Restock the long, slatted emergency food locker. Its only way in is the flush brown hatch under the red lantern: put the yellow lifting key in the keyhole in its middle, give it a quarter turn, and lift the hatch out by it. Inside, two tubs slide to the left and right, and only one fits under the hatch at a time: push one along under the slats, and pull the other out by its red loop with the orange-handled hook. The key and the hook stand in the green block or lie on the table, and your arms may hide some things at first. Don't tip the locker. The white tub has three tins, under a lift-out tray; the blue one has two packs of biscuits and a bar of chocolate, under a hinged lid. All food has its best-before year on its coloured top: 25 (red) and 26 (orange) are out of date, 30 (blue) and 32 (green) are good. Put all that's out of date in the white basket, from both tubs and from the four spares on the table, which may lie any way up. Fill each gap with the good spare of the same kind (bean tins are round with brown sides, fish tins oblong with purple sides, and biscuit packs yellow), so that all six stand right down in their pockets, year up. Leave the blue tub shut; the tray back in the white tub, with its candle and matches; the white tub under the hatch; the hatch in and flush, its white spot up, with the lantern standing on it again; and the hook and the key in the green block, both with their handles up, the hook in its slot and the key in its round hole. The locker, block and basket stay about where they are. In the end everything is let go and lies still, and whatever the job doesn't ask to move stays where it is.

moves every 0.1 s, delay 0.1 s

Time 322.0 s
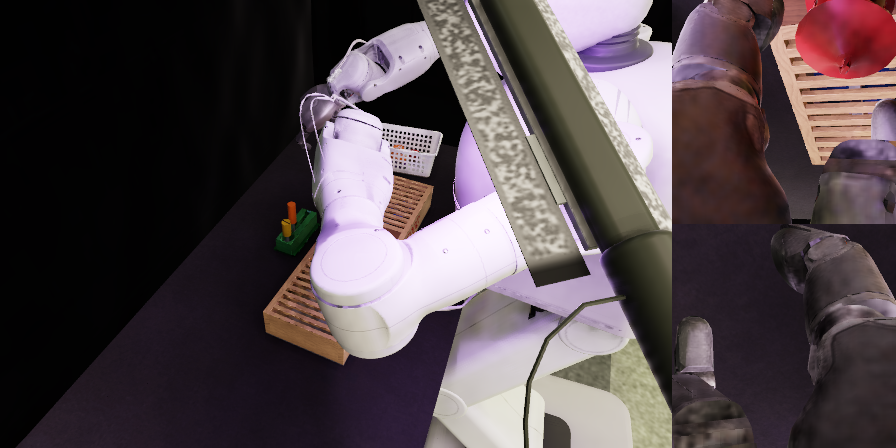C541 R493664515502594534600501493042e587587529 L517649446502600499488501599058e510601342

L500485500
L500496500
hold
hold
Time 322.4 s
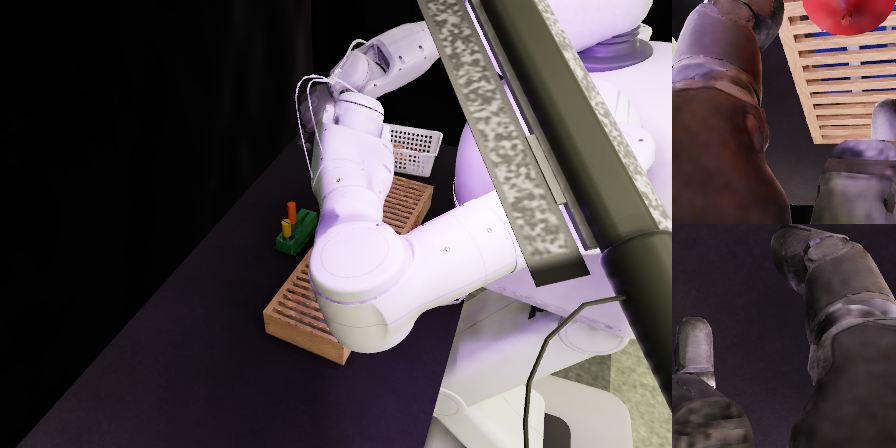C541 R493664515502594534600501493042e587587529 L517646447502600499488501599058e511599339

L491505494500496497500e503501493
L466516479503483489500e512502474
L435529456507468482500e524501454
L413537429509456481500e534497443
L408536408509452486500e538491445
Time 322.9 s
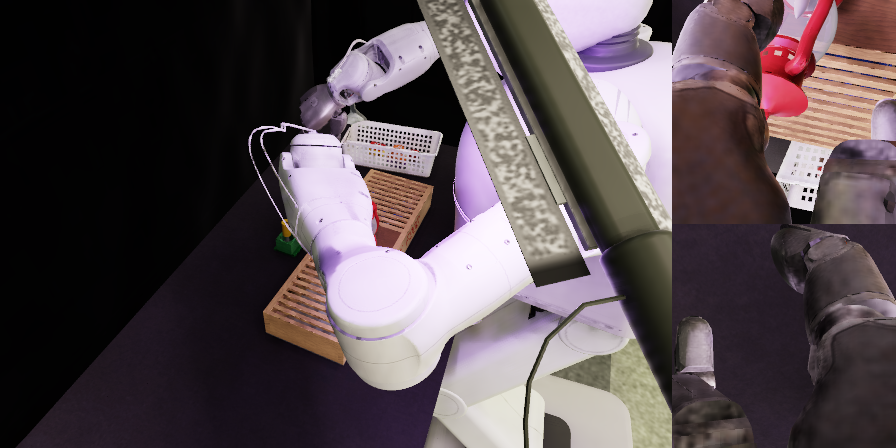C541 R493664515502594534600501493042e587587529 L493656429522597514449500586058e518599327

L420527403506457492500e536486456
L449515429503471497500e524489473
L481505470501488500500e510495490
L497501495
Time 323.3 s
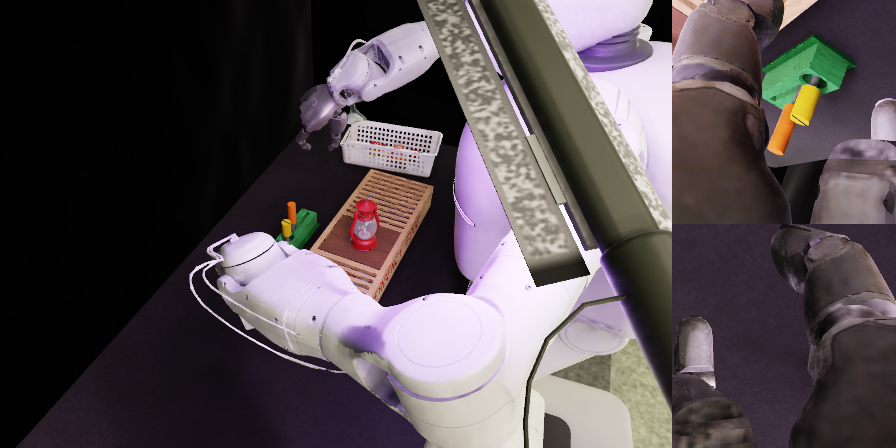C541 R493664515502594534600501493042e587587529 L470664401520594529417500556058e528596313

hold
hold
hold
hold
